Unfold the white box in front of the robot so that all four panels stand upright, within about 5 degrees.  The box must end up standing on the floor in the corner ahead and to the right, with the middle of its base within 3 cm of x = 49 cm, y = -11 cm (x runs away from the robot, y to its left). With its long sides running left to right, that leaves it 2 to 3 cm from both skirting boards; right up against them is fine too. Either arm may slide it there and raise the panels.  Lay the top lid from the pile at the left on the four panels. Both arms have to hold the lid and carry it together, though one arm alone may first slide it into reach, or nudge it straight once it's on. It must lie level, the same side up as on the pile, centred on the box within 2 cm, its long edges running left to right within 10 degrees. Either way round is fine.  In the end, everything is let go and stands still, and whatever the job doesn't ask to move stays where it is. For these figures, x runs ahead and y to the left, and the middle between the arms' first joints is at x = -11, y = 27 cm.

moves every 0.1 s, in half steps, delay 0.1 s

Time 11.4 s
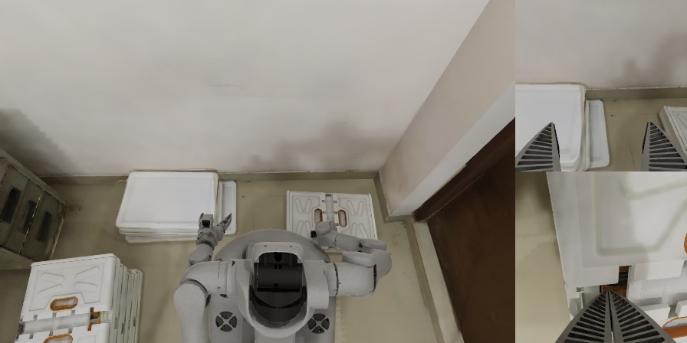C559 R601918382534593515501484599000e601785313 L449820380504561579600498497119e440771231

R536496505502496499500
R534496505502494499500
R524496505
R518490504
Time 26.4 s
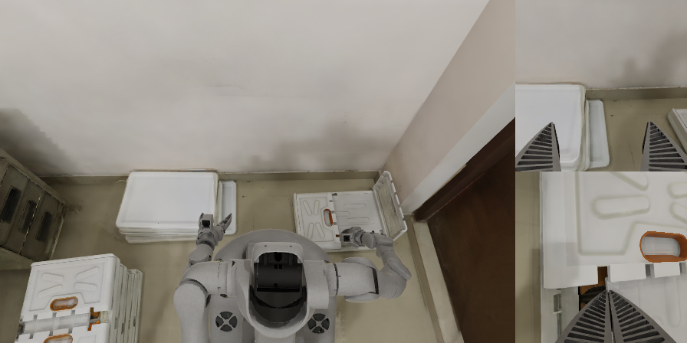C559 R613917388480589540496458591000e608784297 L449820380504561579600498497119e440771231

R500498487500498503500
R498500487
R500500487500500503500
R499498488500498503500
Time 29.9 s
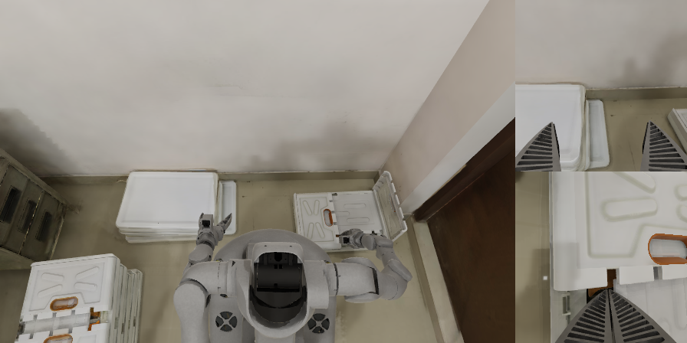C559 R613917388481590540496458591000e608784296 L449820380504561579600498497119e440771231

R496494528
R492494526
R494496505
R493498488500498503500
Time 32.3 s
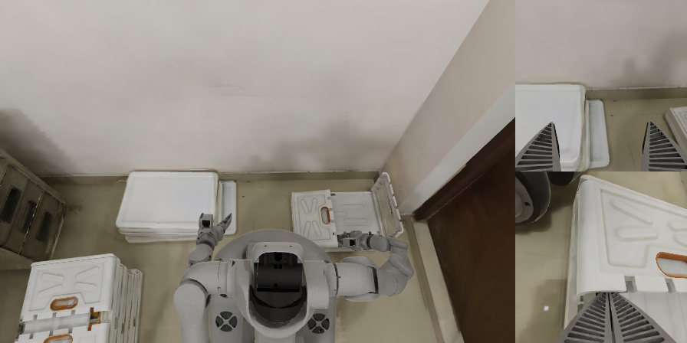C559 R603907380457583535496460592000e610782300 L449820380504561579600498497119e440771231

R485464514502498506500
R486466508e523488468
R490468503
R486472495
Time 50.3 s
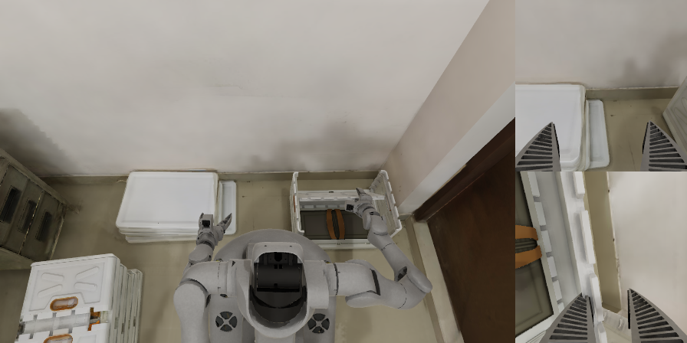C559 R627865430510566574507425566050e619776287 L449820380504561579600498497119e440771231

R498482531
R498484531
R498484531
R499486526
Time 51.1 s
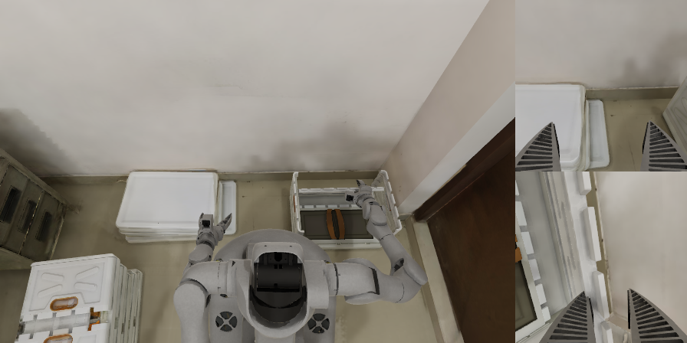C559 R628861440510566574507425566050e617777295 L449820380504561579600498497119e440771231

R495486534
R494488529
R496490531
R496492531
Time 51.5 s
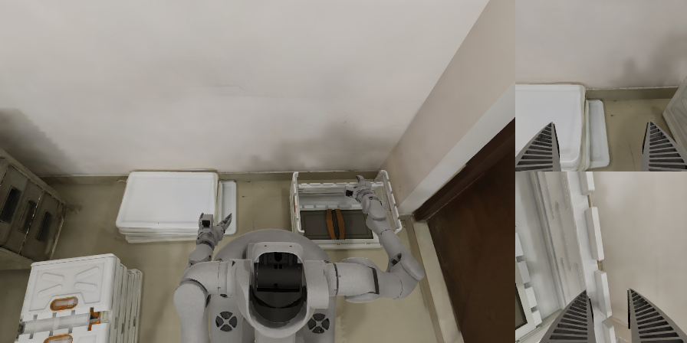C559 R628859445510566574507425566050e615778300 L449820380504561579600498497119e440771231

R495492534
R494492535
R495492534
R495490534
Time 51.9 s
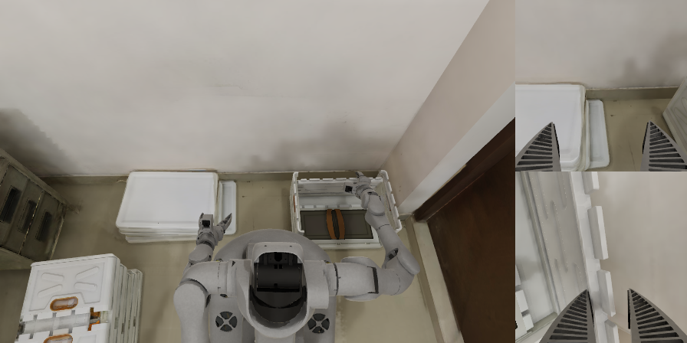C559 R628859450510566574507425566050e614779305 L449820380504561579600498497119e440771231

R495492534
R494492535
R494490535
R495490534
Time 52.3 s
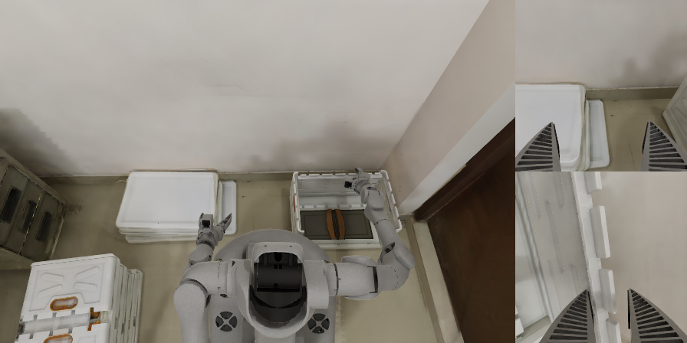C559 R628858456510566574507425566050e611779310 L449820380504561579600498497119e440771231

R496492511
R496492491
R497494480
R503498478
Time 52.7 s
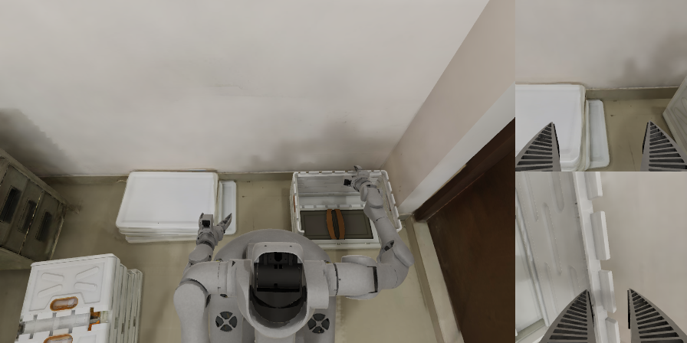C559 R627856457510566575507425566050e611779310 L449820380504561579600498497119e440771231

R502500479
R503498480
R502496486
R503498488
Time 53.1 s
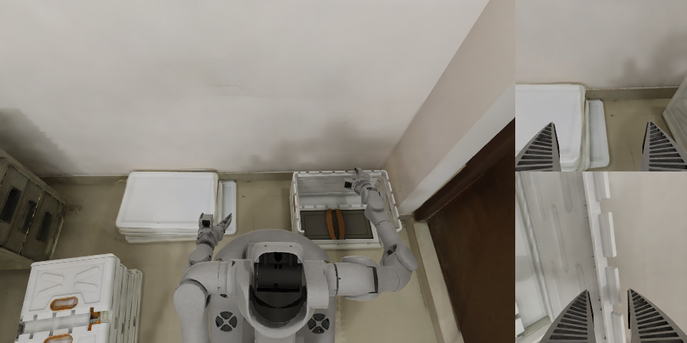C559 R627856453510566574507425566050e613778307 L449820380504561579600498497119e440771231

R502498489
R502496489
R503496490
R503496490
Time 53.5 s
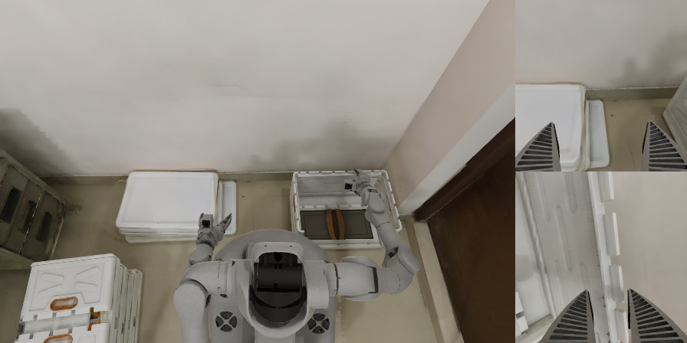C559 R627856451510566574507425566050e614778305 L449820380504561579600498497119e440771231

R501496492
R502496493
R502496493
R502494493
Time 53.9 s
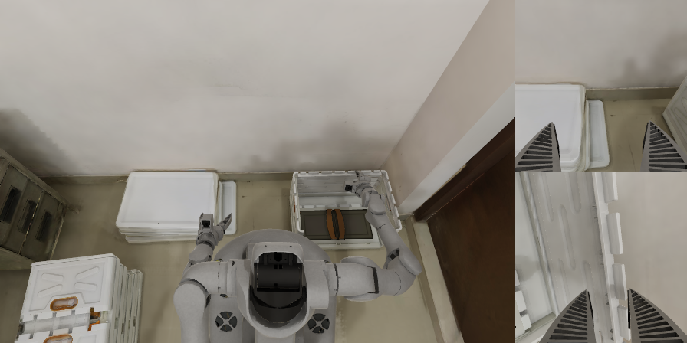C559 R627856449510567574507425566050e615778303 L449820380504561579600498497119e440771231

R502494493
R502494493
R502494493
R502496493
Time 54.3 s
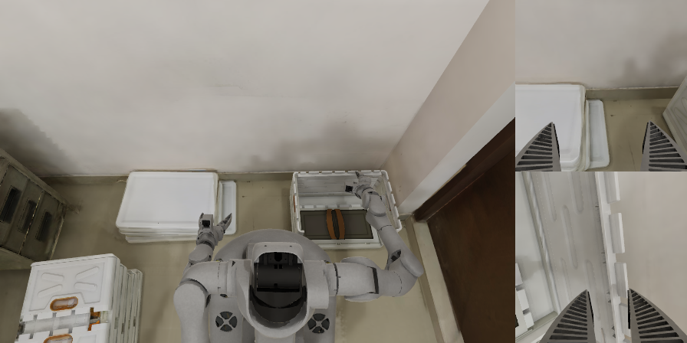C559 R627855448509567574507425566050e616777302 L449820380504561579600498497119e440771231

R504496495
R502494496
R502494499
R501496502
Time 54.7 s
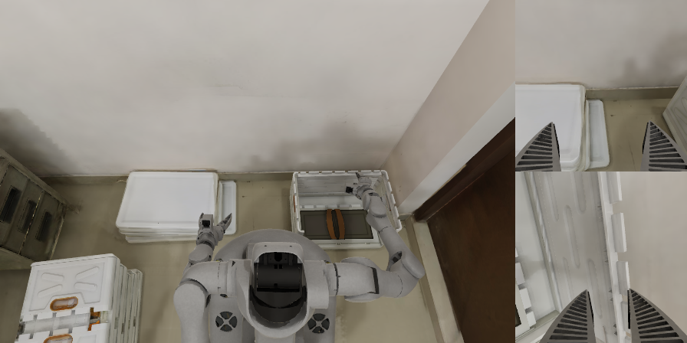C559 R627855446510567574507425566050e616777300 L449820380504561579600498497119e440771231

R502494503
R502494503
R502494503
R502494503
R502494503
R501496502
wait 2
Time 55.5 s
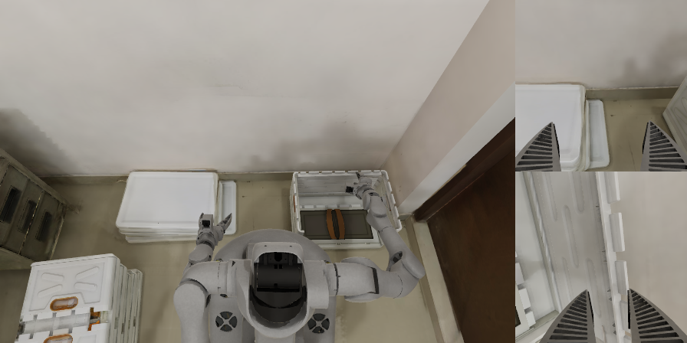C559 R627855447510566574507425566050e617777300 L449820380504561579600498497119e440771231

hold
R504500502501504502500e497502500
R514500505503516510500e491508502
R527504502506532521500e481516504
R541514494506546531500e472524503
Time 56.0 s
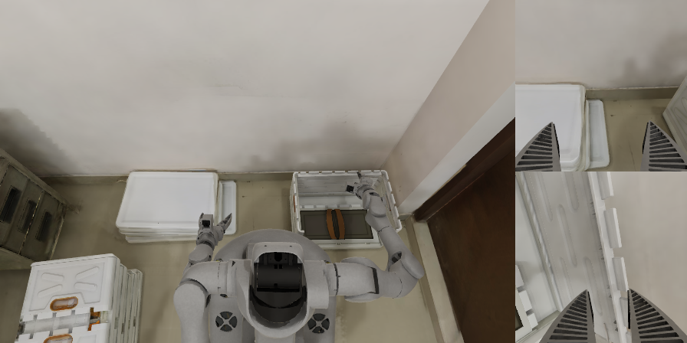C559 R630854447513565574520425563050e614779301 L449820380504561579600498497119e440771231

R548540471502558539500e465528504
R544570442495566544500e458532504
R528598411488570547500e452532503
R499622383480570550500e450532503
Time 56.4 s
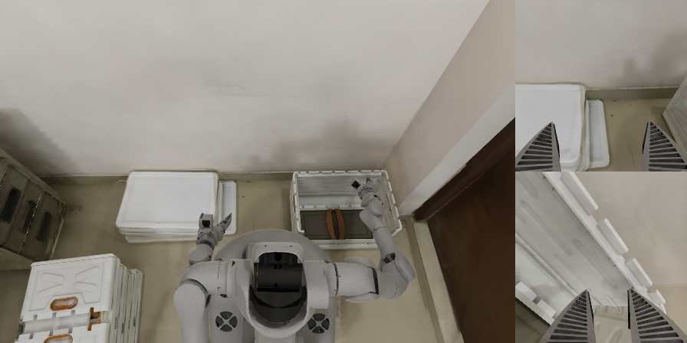C559 R639863440523571567561436546050e608783302 L449820380504561579600498497119e440771231

R464634359473566550500e447530502
R427634347466558548500e448528501
R395622344463548548500e451524502
R381596355464538545500e456520501
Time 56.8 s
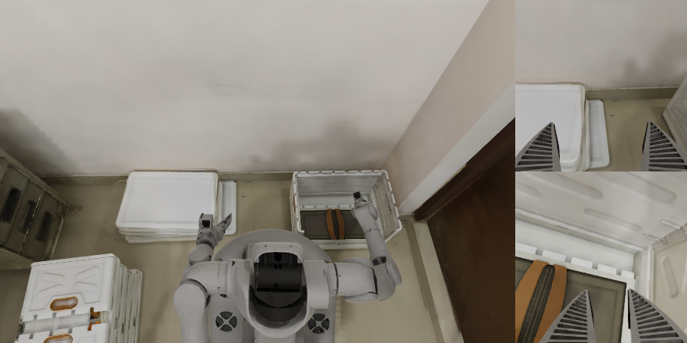C559 R631888412519590540594471519050e599789302 L449820380504561579600498497119e440771231

R381572372468528537500e463516500
R399546403473520528500e470512500
R437526440485510516500e481506502
R474510479495504506500e492502499
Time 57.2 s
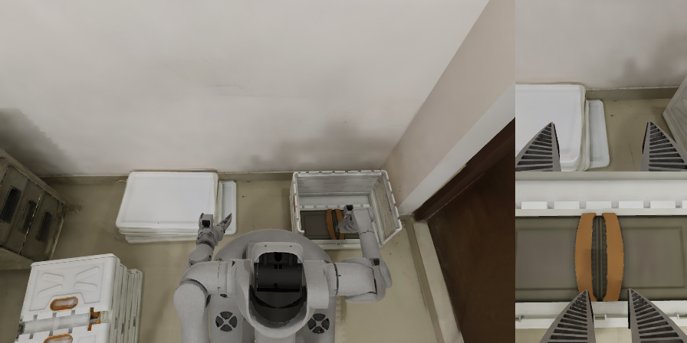C559 R609902388501598518600498504050e592791302 L449820380504561579600498497119e440771231

R494502495
hold
hold
hold
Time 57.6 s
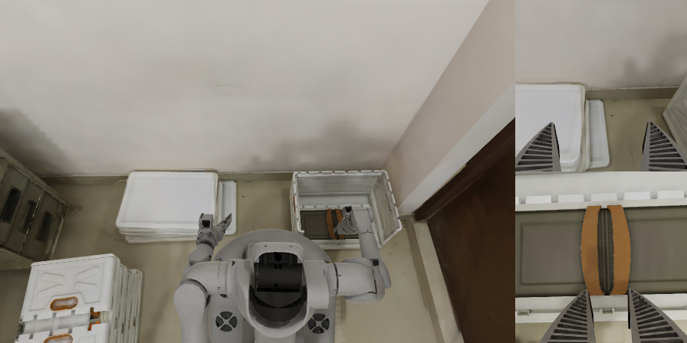C559 R609902388501599517600499503050e592792302 L449820380504561579600498497119e441772232

hold
L510510507500500497500e504510509
L541536524497500490500e514534532
L587562552494500479500e529566568
L639574575492504473500e543586600
L690566590492512473500e552588626
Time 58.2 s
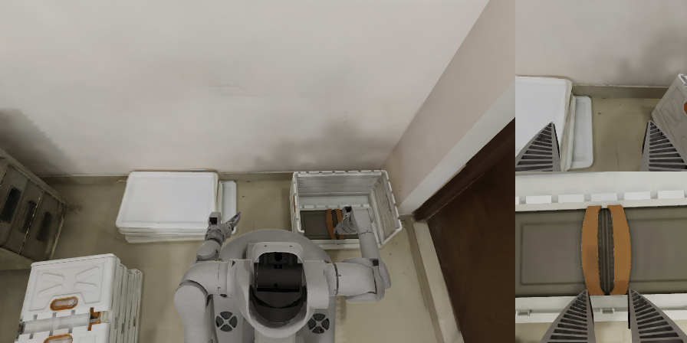C559 R609902388501599517600499503050e591792302 L463830386511563577599487496119e445779241

L724544594493520478500e557578642
L731518587496526485500e556562648
L711496571498528491500e551542637
L666486551500524497500e540524613
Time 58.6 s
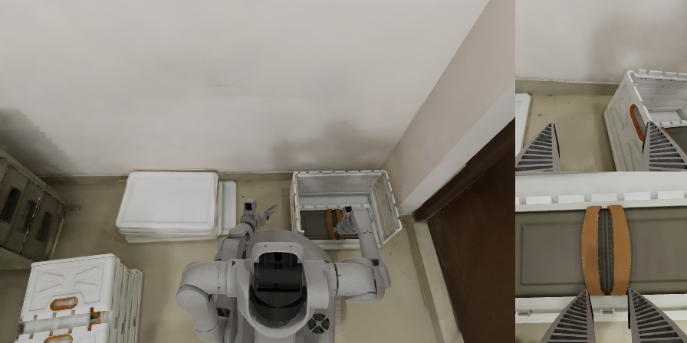C559 R609902388501599517600499503050e591792302 L509838402532564570594473482119e455793265

L601484531501516502500e525512574
L539492516501506502500e511504532
L506498505
hold
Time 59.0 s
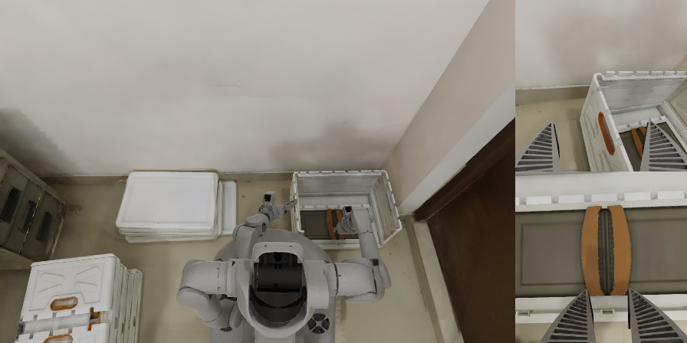C559 R609902388501599517600499503050e591792302 L527836407539564567592472473119e460796279

hold
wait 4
R498506501498500501516 L510504500497502500460
R500512503497500500516 L522506499493502498460
R495514506498498501509 L530508497492502496481
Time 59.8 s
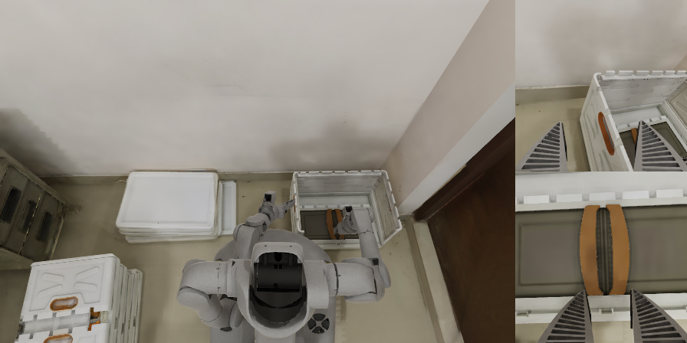C559 R609903387501599516600499503064e591792304 L529837407539565566592472473074e462796280

R494514509 L532508496493502498505
R499514508499498498500 L532510496492502499500
R498514507 L532510496490502497500e506502528
R496512508498498501500 L530508497492502496500e499502528
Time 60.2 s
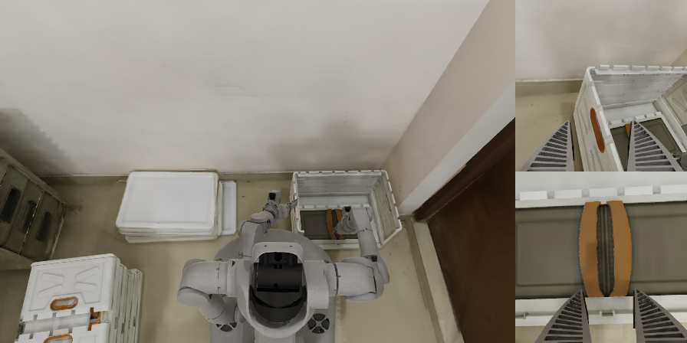C559 R609905388501599515600499503065e591791306 L534839406541567562591469474078e465796283

R498514507497498500517e508492517 L522510499493502500461
R502512509499500498517 L526510498492502499461
R508510511500500497510 L533508498492504496480
R500514507 L532508496493502498505e504500525
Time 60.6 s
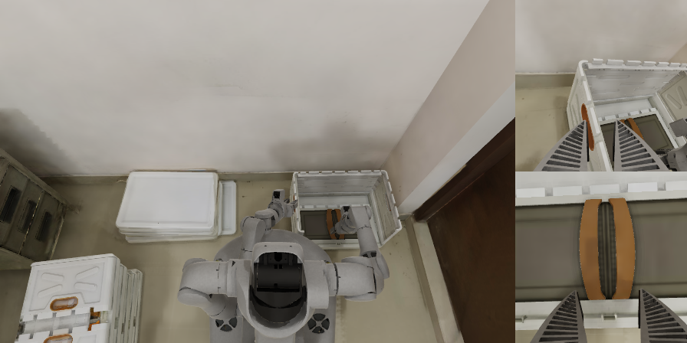C559 R608908389501599513600499503080e591790310 L539841406542570558591467475036e467796288

R498514507497498500500 L532508496493502498500
R498514507 L527510500492502499500
R498512511 L527506500493502498500
R496514508500498500517 L530504497493502498461e502498526
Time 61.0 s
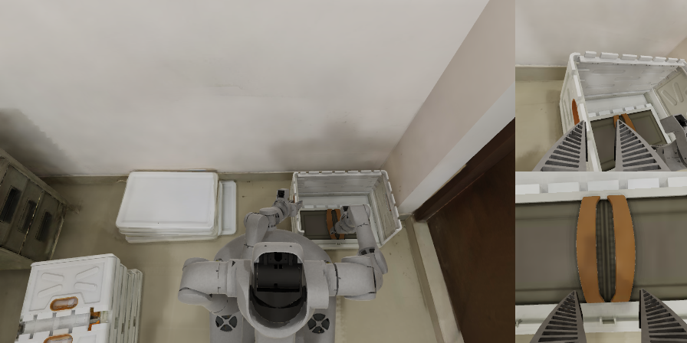C559 R609911390501599511600499503081e590789314 L546843406544572554590464476039e469795293

R496514508498498501517 L529508496493502498461e496500528
R496510508498498501510 L521508502494502499482
R497508510 L521506502494502499500
R498510507 L522502499495502496500
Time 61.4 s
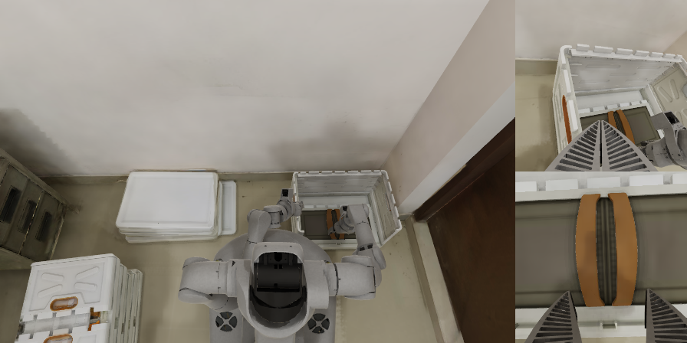C559 R609913390500600510600499503097e589788317 L551845405545574550589462477000e470795297

R498510507499498498500 L520504497495502496500e491500522
R496508505e504492515 L519504496e486500525
R496506508e507492512 L508506504497502502500
R510504507 L511504502
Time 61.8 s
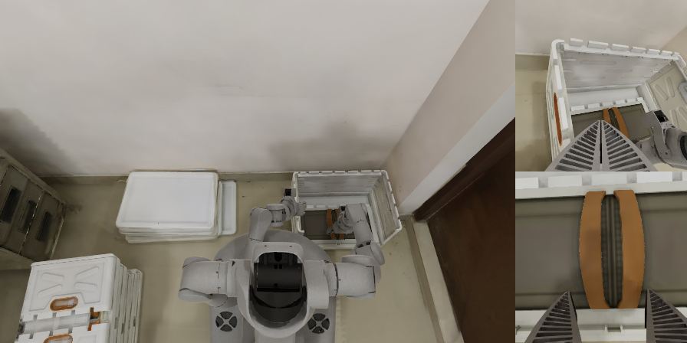C559 R607915391500600509600500503097e588788319 L554845405546575548589460477000e470795299

R505504506 L514500499496502498500
R500506503500500500500 L513502498e483500520
R498506504 L512502499e475502524
R497504502 L498504504
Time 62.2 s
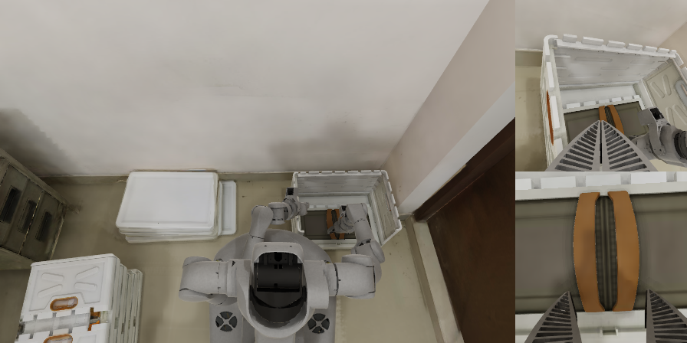C559 R609916391501600509600499502097e588787320 L557846404547576545588459477000e469794302

R497504502
R497508502
R498510501 Le473502520
R498510504 Le466502525
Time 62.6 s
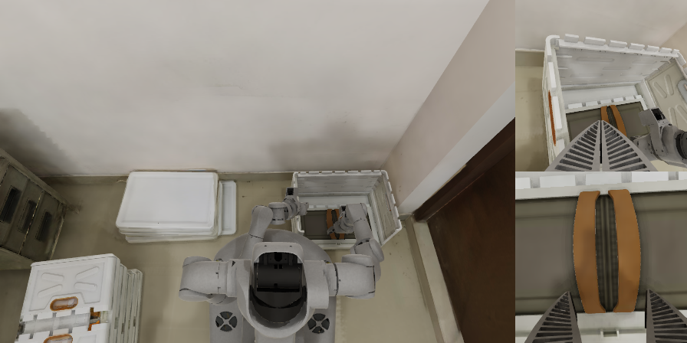C559 R608917391501600509600499502097e588787321 L557846404547576545588459477000e467794304

R498508504 L487506510
R497506502 L494502505
R498508501
R498510501 Le480498517
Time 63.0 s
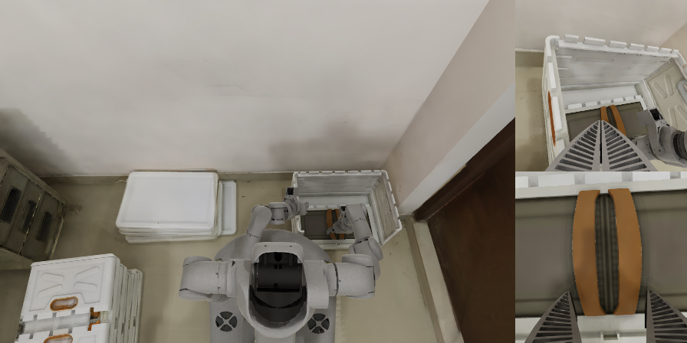C559 R609919391501600509600499502097e587787322 L556846404547576546588459477000e463795307

R497508502 Le476498521
R497506502 L492504506
R498506501 L497502502
R500506503
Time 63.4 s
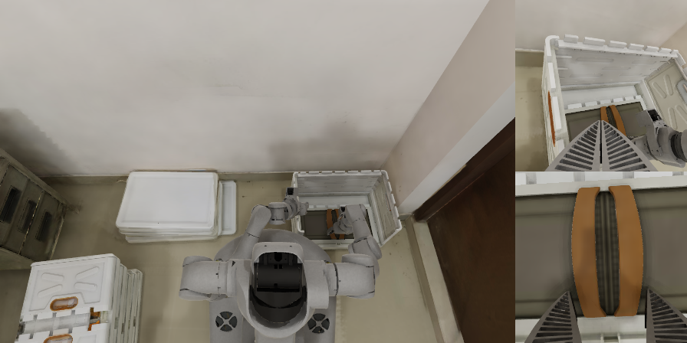C559 R608920391501600509600499502097e586786323 L556846404547576546588459477000e460795308

R498504504500498500460
R497502502500498500460 Le493498510
R497500502500498500460 Le493498510
R497500502500498500460 L496502505
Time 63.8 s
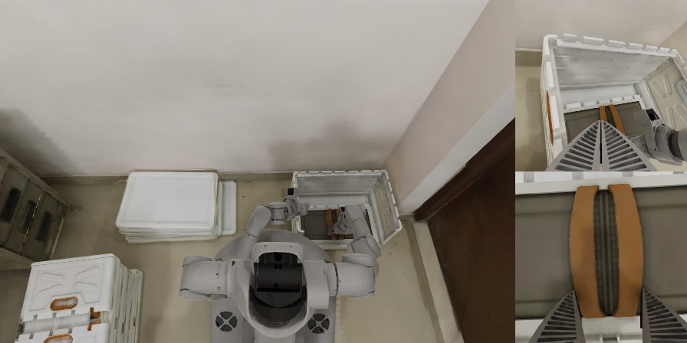C559 R609920391501600508600499502085e585786324 L557846404547576545588459477000e459795309

R497500502500498500460
hold
hold
hold
hold
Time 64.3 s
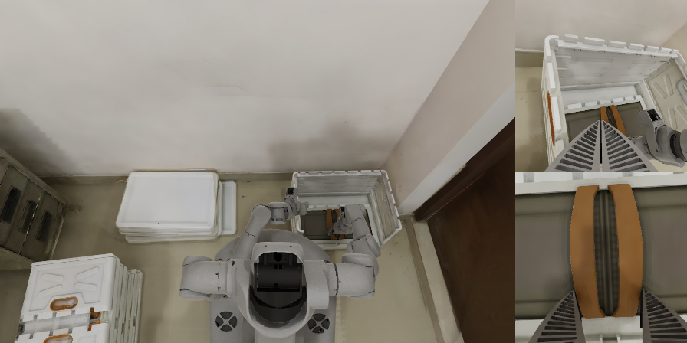C559 R608920391501600508600499502085e585786325 L556846405547576546588459477000e459794309

hold
hold
hold
R500496500513498500490 L505508504496500498500
R500488497524498499490 L512518509493500498500
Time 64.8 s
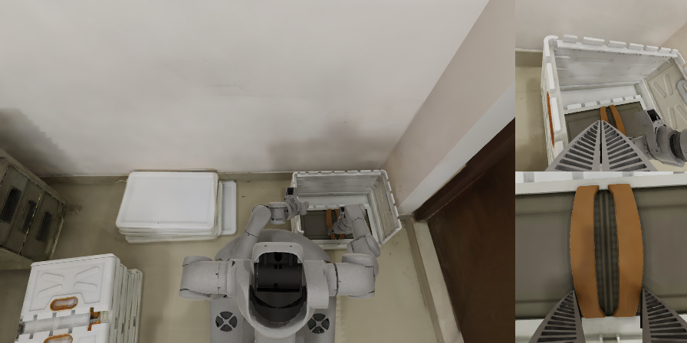C559 R607919393500599512600499503085e587787320 L557847405547576545588459477000e459794310

R507494482522500499490 L511516512
R507500470520502500490 L512514513497500500500
R508494477524502499490 L512518516496500501500
R508492481522502499490 L511516514e496490531
